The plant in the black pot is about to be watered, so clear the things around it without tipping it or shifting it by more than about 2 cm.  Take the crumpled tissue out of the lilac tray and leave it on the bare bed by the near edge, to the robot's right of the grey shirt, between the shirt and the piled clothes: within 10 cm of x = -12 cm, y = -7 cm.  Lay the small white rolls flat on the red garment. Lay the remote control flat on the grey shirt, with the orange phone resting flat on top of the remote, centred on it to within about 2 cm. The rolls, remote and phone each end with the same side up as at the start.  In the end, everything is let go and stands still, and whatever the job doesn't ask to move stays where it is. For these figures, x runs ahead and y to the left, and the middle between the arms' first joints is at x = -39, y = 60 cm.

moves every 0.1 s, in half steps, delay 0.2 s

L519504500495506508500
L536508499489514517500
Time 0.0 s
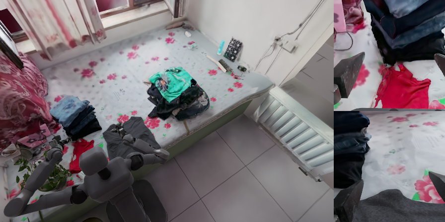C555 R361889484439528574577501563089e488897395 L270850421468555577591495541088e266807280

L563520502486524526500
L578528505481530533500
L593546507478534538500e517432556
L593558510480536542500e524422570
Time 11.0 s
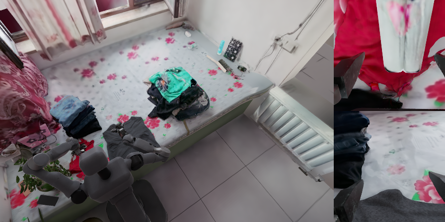C555 R361889484439528574577500563089e490892399 L287911416481596518424497435088e288776336

Re523452534 L493516536529542526500e483520508
L474496545513548513500e482510484
L463480547498554503500
L427432558487548501500
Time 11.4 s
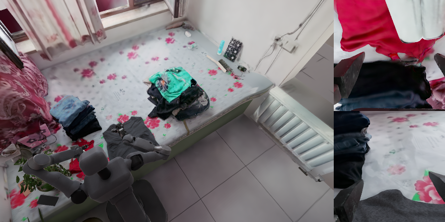C555 R361889484439528574577500564089e492888402 L287911425473584547409493459088e288776336

Re514462526 L418412547473544502500
Re516460527 L406386539475532503500
L404380524479520503500
L405384501488506504500e542466498
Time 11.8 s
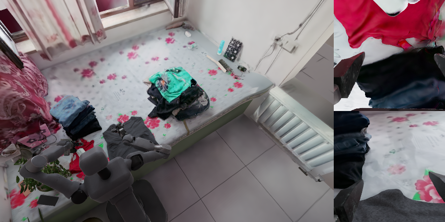C555 R361889484439528574577501563089e494885404 L278900432492591541400492496088e289773331

L408386488495498504500e546462494
L406394468498490503500
Re508476517 L405398463503484502500
Re508474517 L403406459508480503500e528474471
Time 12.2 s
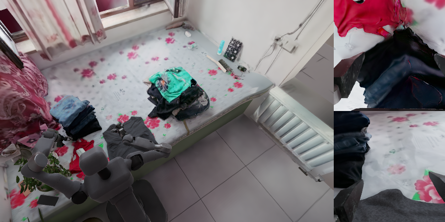C555 R361889484439528574577500564089e494883405 L262878431493594533400492503088e296767329

L401412458510478504500e535472479
R495498492495496504500 L392424454510476506500
R489496484491490506500 L385432457511472505500
R488494478487488509500 L379446463511472505500e505498503
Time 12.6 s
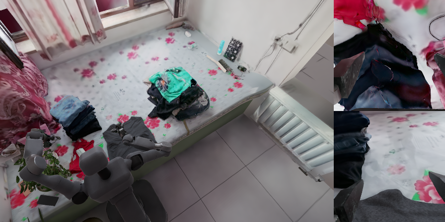C555 R361889484439528574577500564089e495881407 L247863424489593535401491492088e300763323

R489494476486486510500 L374454471512474508500e505502522
R487494475486486510500 L364470472510474511500
R491496477487486509500 L361482475507474512500
R489494476486486510500 L364494482504476512500e469534544
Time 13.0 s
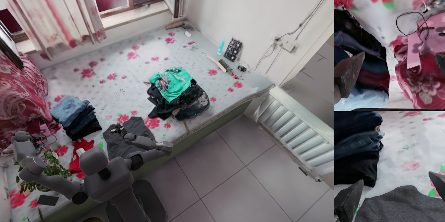C555 R357888479430530565570512570089e498877406 L220850417477589540405489471088e300763323

R490496479486486510500 L367500486502480511500e469542559
R490498479486486510500 L364512482492486512500
R491498480485486509500 L361518480487490513500
R490498479486488507500 L380530476474510514500
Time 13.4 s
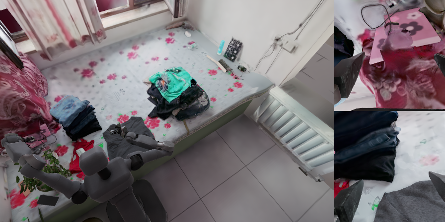C555 R353886472420530553560525576089e501873405 L195850413466586538411483457088e293771331

R489496481487488509500 L399540469461526516500e446610577
R488498478485486509500 L438542470461538513500e464588560
R489498481485486509500 L470542469462546511500
R487498482486486510500 L499540471468550506500
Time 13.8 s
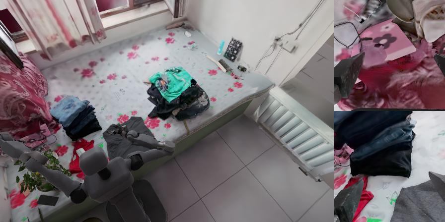C555 R350885467414529542551535579089e502872404 L176857408462589527410471468088e283786342

R489498481485486509500 L515546469472552503500
R489498481485488509500 L528554471471552501500
R487492482486488510500 L539562468471552498500
R487494480486486510500 L546568473470552495500
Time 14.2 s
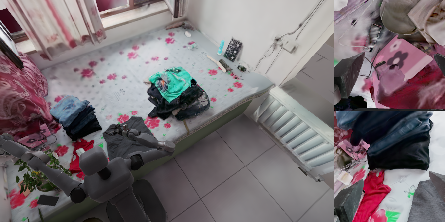C555 R347885461408526529539547579089e502871404 L174866402465592518408463510088e279794347

R486496481486486510500e496490514 L547576471468550494500
R484496480485486509500e495490518 L549588472463548495500
R486498481485486509500 L551598473457546496500
R486496481486486510500 L551604473456540498500
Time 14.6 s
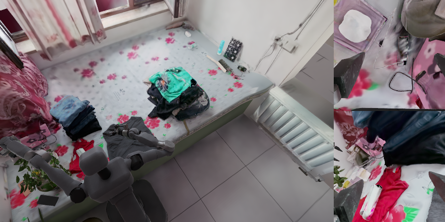C555 R344883455403521515524559577089e501873405 L183880395473596508421474556088e282795351

R486496481485488509500 L549604475458536502500
R484494480485488509500e490494520 L545586474469528504500
R484494480486486510500e490490522 L542568475476520504500
R486498481487486509500 L522534476486508503500
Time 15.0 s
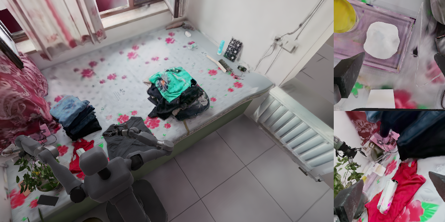C555 R340882449401515502512568572089e499875407 L192899391472595488441492581088e287800361

R486498484485488509500 L512514489e496488488
R491498492490494505500 L499500494e487486480
R498502503e500488512 L505502508
R500500507e502482511 L504502505
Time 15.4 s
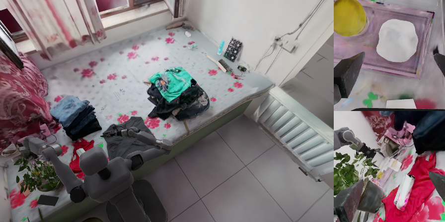C555 R337880444401508491500575566089e496876410 L196905387469593482447499584088e291799365

R500502507
R500502507
R502502508
R501502506
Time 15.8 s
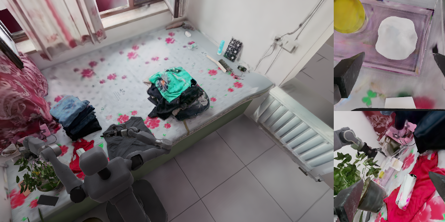C555 R337880444401507491499575566089e496875411 L196905388469593482446498584088e291799364

hold
hold
hold
R495498490495494504500
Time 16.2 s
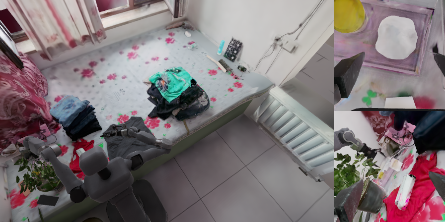C555 R337880444401507491500575566089e496875411 L196905388469593482447498584088e291799364

R488494478489488510500
R485494476486486510500
R485494479487486509500e484498521 Le485492479
R491494487494492506500e494486520 Le485492479
R498502496 L503500507
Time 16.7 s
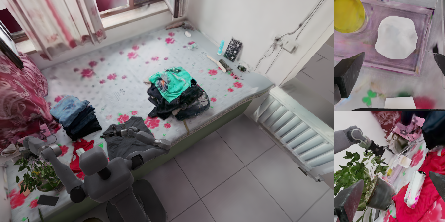C555 R335879440401501483491580560089e493878412 L196905387469593482447499585088e290799364

R501500498 L501500503
hold
hold
hold
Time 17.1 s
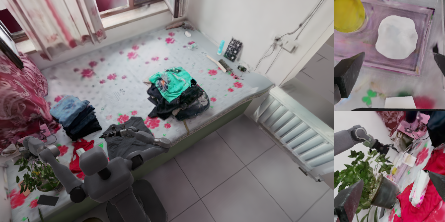C555 R334879439402500481488580558089e493876414 L196905388469594482446498584088e289798362

hold
hold
hold
hold
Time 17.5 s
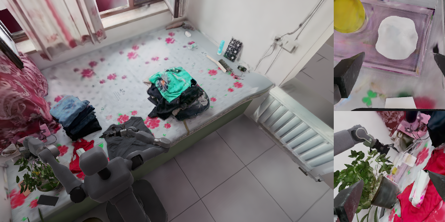C555 R334879439402499481488580558089e493876414 L196905387469593482446498584088e289798361

hold
L492518495
L484536488
L483550482500502500500
L484552485e474526488
L487550487e473528487
